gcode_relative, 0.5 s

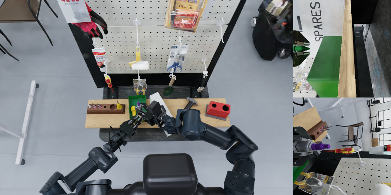R 436 101 361, 61 71 -36, 76 -65 0, 20. L 431 106 233, 75 -66 -3, 66 75 -1, 12. Camera 15 48 1322, 44 1 -90, -1 -100 -2

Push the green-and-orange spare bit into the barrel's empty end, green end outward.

T1 G91 G1 X-0.1 Y0.6 Z-2.7 A0.0 B0.0 C0.0 S0.0
T2 G91 G1 X1.2 Y0.0 Z9.9 A0.0 B0.7 C0.2 S0.0
